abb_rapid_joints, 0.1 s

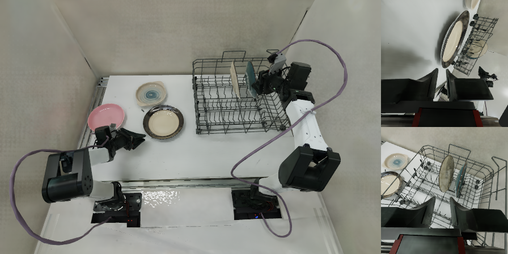R joints -13 85 78 -19 -32 -18, 443 -326 285, 86 34 -37, 39 -92 5, 40. L joints 10 83 20 20 40 -64, 296 224 57, 67 -53 -52, 46 -26 85, 23. Camera -116 0 857, 51 -3 -86, -3 -100 1
T_ROB_R: MoveAbsJ [-13.1,85.5,77.8,-18.6,-31.6,-17.9], vmax, fine, tool0;
T_ROB_R: g_MoveTo 39.7;
T_ROB_L: MoveAbsJ [10.3,82.9,19.9,20.3,39.8,-63.8], vmax, fine, tool0;
T_ROB_L: g_MoveTo 22.5;

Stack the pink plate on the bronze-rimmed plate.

T_ROB_R: MoveAbsJ [-13.2,86.4,77.2,-21.0,-32.0,-17.2], vmax, fine, tool0;
T_ROB_R: g_MoveTo 40.5;
T_ROB_L: MoveAbsJ [14.5,74.5,20.7,8.9,30.8,-66.7], vmax, fine, tool0;
T_ROB_L: g_MoveTo 28.2;
